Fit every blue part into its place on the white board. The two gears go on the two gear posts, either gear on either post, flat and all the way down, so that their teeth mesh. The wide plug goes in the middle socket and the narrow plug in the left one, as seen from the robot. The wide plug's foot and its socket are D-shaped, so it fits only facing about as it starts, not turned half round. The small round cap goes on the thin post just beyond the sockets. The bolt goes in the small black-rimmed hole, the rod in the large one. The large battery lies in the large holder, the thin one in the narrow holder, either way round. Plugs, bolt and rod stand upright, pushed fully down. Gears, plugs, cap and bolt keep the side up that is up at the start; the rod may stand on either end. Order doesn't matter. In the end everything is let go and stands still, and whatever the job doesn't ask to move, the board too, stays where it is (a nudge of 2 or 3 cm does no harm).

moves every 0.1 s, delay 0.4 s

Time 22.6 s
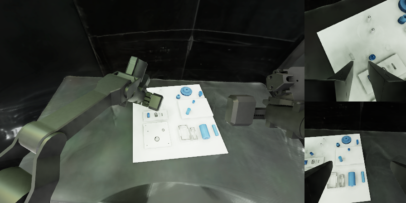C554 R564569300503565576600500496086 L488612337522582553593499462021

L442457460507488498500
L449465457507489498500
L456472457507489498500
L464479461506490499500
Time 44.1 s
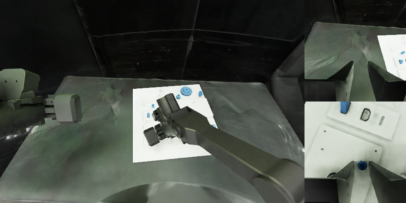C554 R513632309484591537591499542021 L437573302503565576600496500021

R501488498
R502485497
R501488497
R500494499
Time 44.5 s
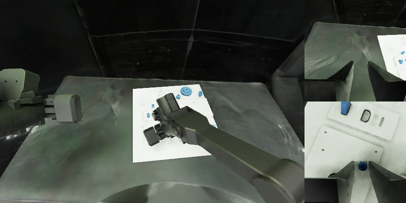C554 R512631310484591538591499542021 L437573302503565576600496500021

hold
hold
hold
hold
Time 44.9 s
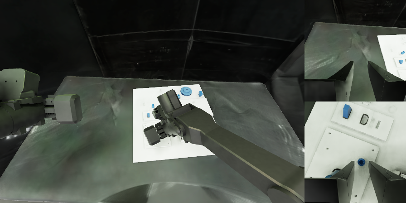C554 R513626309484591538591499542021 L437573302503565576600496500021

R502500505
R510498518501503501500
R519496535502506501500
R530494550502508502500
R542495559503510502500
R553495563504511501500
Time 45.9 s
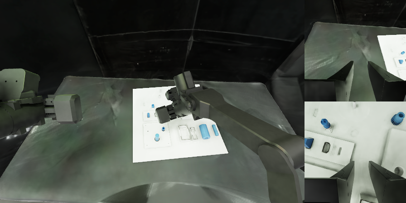C554 R527624330487589543595500530021 L437573302503565576600496500021

R549502526503507500500
R531501515502504500500
R512500505
hold
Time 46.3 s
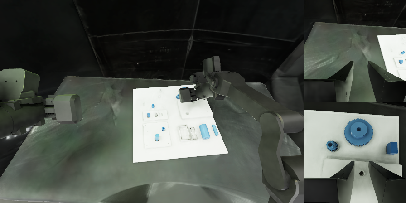C554 R554625351494587549599500514021 L437573302503565576600496500021

hold
hold
hold
hold
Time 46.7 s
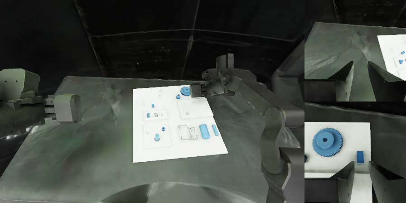C554 R565626356496586551600499508021 L437573302503565576600496500021

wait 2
R500502503500500500507
R500503504500500500507
R501503505
R500504504
R501503504500499499500
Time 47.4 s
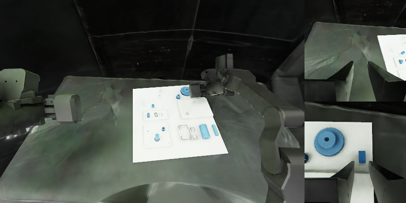C554 R565626356496586551600500509023 L437573302503565576600496500021

R499504504
R500503503
R501503503
R501504502
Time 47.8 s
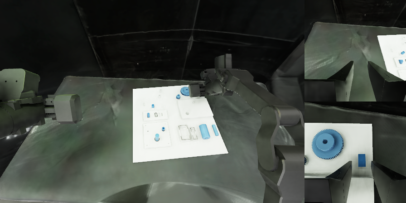C554 R565627358496586550600499509028 L437573302503565576600496500021

R501503503
R500503502
R500504502
R499505502
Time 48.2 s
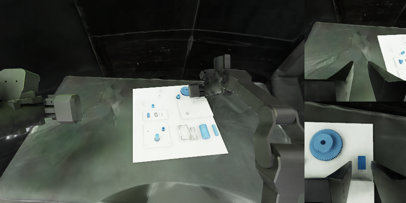C554 R565629359496586550600499510028 L437573302503565576600496500021

R500506502
R500503501
hold
hold
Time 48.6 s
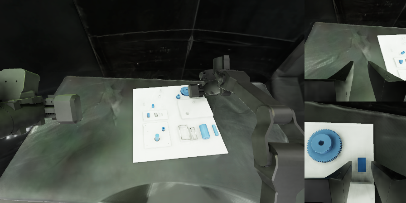C554 R565630359496586550600499510028 L437573302503565576600496500021

hold
hold
hold
hold
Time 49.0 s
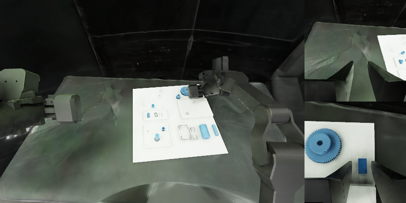C554 R565631360496586550600499510028 L437573302503565576600496500021

hold
hold
R500500500500500500480
R501500500500500500480
R500499500501500500493
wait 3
R500494500
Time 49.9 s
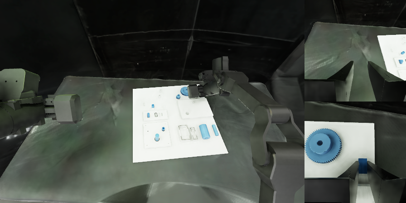C554 R565631360496586550600499510009 L437573302503565576600496500021

R500488500
R499485500
R499484500
R499485500
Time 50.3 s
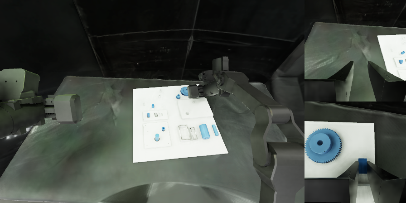C554 R565631360496586551600499510009 L437573302503565576600496500021

R500485500
R499488501
R500495500
hold
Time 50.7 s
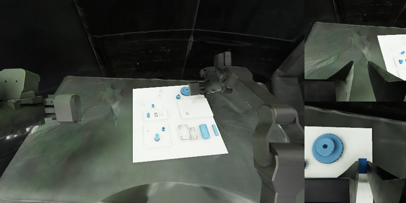C554 R565625360496586551600499510009 L437573302503565576600496500021

hold
hold
hold
R491502498
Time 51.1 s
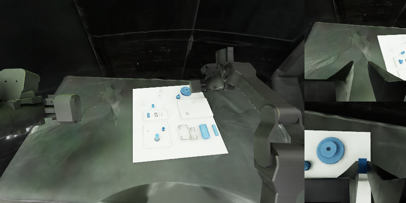C554 R565622360496586551600499510009 L437573302503565576600496500021

R464502492499501501500
R432506482498501501500
R407509468498501500500
R400509456499501500500
R404509446500502500500
R419509443
R440506449502501501500
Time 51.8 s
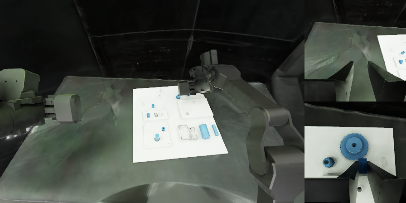C554 R547623355496587549600499509009 L437573302503565576600496500021

R465503467
R487502487
R499500498
hold
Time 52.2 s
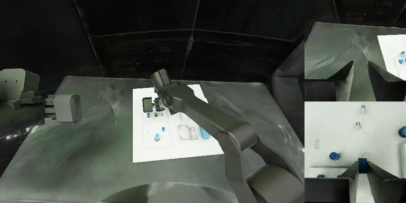C554 R511627334498587549600499507009 L437573302503565576600496500021

hold
hold
hold
R499502500
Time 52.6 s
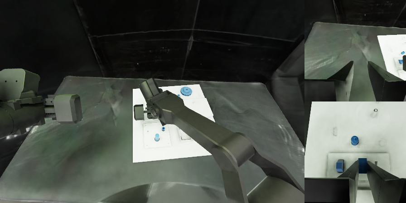C554 R505627329498586550600499506009 L437573302503565576600496500021

R499503500
R499504499
R500504499
R501505500
R501505500
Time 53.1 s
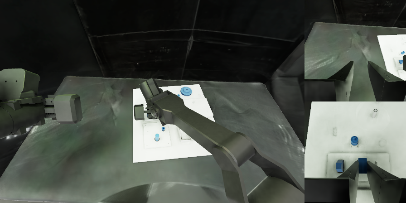C554 R505627329498586551600499506009 L437573302503565576600496500021

R501506500
R500506500
R500506500
R500506500
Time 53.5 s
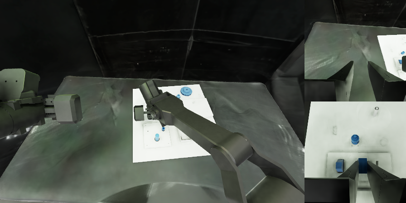C554 R505629329497586551600499507009 L437573302503565576600496500021

R500506500
R500506500
R500504499
hold
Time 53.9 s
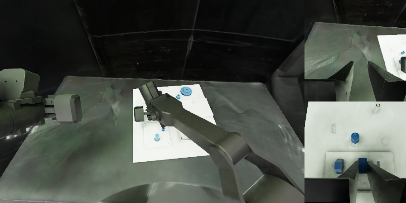C554 R505630329497586551600499507009 L437573302503565576600496500021

hold
hold
hold
hold
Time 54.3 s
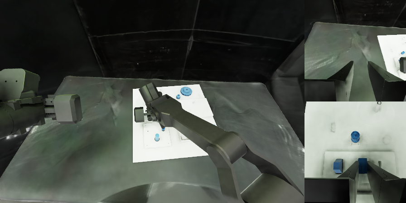C554 R505632329497586551600499507009 L437573302503565576600496500021

hold
R500500500500500500513
R500501500499500500513
R501501500499500500508
R499498501
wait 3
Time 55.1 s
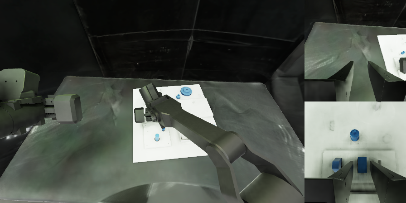C554 R505632329498587550600499507023 L437573302503565576600496500021

R501493499
R501488497
R501485496
R501487497
R500492498
R500497500
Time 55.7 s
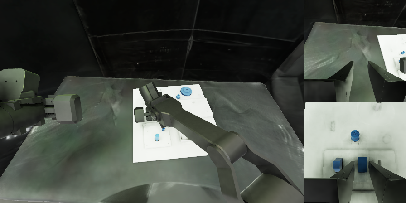C554 R505631328498587550600499507021 L437573302503565576600496500021

hold
hold
R507500510501500500500
R526500533504500501500
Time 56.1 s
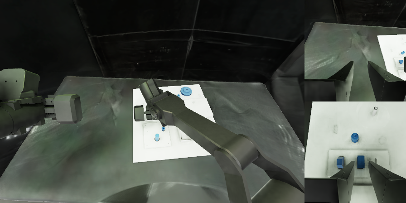C554 R505627327497587550600499507021 L437573302503565576600496500021

R551499560508500503500
R575498575511500502500
R588496573513500500500
R584495558513500499500
R558497536509500499500
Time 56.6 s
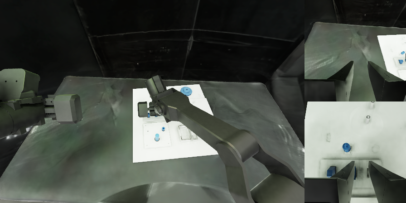C554 R512627336496585553600500507021 L437573302503565576600496500021

R523499514504500499500
R502500503
R498501500
hold
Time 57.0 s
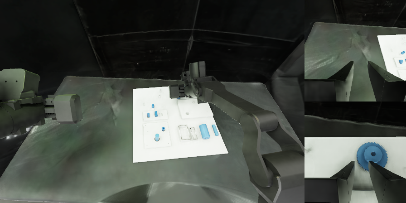C554 R545626361496575566600500506021 L437573302503565576600496500021

hold
hold
hold
hold
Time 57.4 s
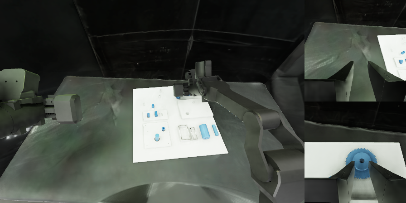C554 R547626363496574568600500506021 L437573302503565576600496500021

R499502502500499500527
R500504504500500500528
R500504504500500500515
R499503504
R499503503
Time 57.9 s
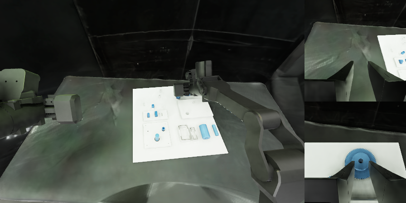C554 R548626363496574568600499506027 L437573302503565576600496500021

R500503504
R500502503
R499503503
R500504502
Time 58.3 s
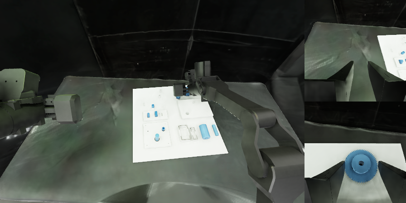C554 R548627364496574568600499506049 L437573302503565576600496500021

R500504502
R500504502
R499505502
R500504502
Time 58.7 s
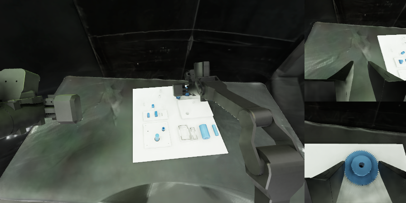C554 R547629365496574567600499506049 L437573302503565576600496500021

R499504501
R499502501
R500502500
hold
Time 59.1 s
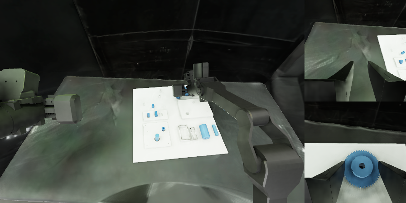C554 R547631366496574567600499506049 L437573302503565576600496500021

hold
hold
hold
hold
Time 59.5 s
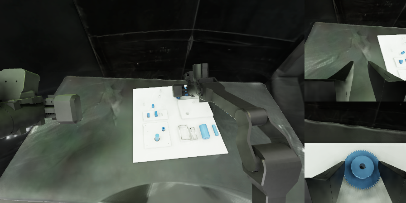C554 R547632366496574567600499506049 L437573302503565576600496500021

R501501500500500500477
R500500500500500500477
R500500500500500500491
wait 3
R500494500500500500506
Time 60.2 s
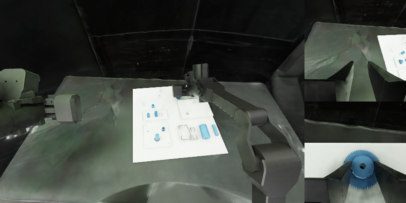C554 R547632366496574568600499506030 L437573302503565576600496500021

R500488500
R500484500
R501483500
R500486500
R500494500
R500498500
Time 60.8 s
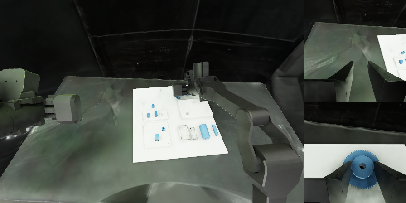C554 R547629366496574567600499506031 L437573302503565576600496500021

hold
hold
hold
hold
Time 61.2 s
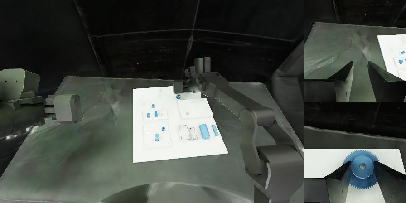C554 R547625366496574567600499506031 L437573302503565576600496500021

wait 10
R479500502500496500500
R430500503500488500500
R389498499501481500500
R402499494501483500500
R454500495500492500500
R494501500
R504500501
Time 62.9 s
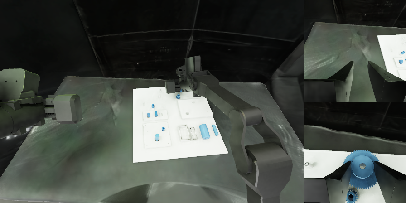C554 R531625368489573567599499517031 L437573302503565576600496500021

hold
R498499500
hold
hold
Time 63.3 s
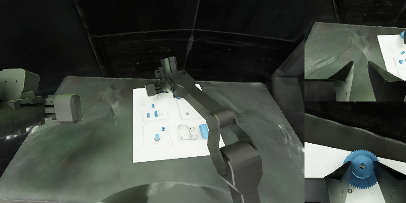C554 R512625366482573565596500528031 L437573302503565576600496500021

hold
R500502500
R500505499
R501506499
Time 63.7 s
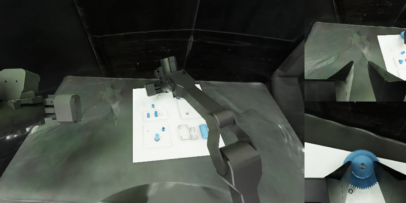C554 R512624366481573565596500528031 L437573302503565576600496500021

R502505500
R500504500
R500505500
R500505500
R500505500
R500505500
